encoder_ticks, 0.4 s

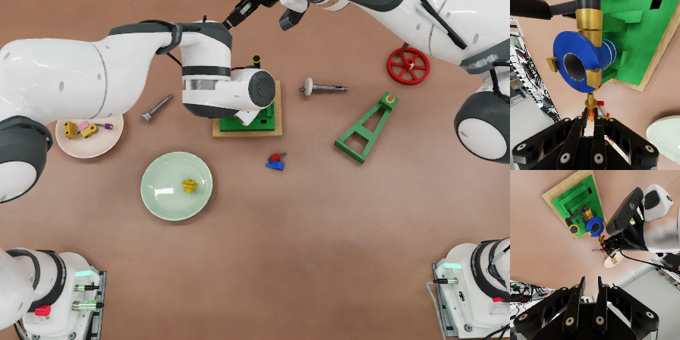R joints 38 36 1 -77 47 131 133, 574 76 284, -5 68 -73, -85 36 39, 31. L joints -41 27 -12 -111 52 117 -4, 476 165 122, 43 46 -77, -87 -3 -50, 17. Camera -66 13 1039, 33 1 -94, -2 -100 -2
2481,2462,2055,1175,2586,3535,3563,31,1584,2351,1912,784,2645,3381,1999,17

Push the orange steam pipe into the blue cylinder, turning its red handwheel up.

2481,2462,2055,1175,2586,3535,3563,30,1589,2382,1913,815,2643,3355,2033,0
